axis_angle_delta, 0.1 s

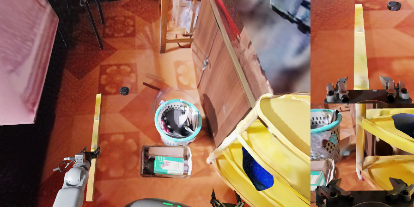R 307 -210 242, 82 13 -56, 15 -99 -1, 97. L 393 520 69, 69 22 -69, 30 -95 0, 65. Camera 108 66 1246, 49 12 -86, 24 -97 0

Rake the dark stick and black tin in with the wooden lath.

left position: 0.1 0.7 -0.3; rotation: -0.41 0.06 0.91 1.1; gripper: 6.5
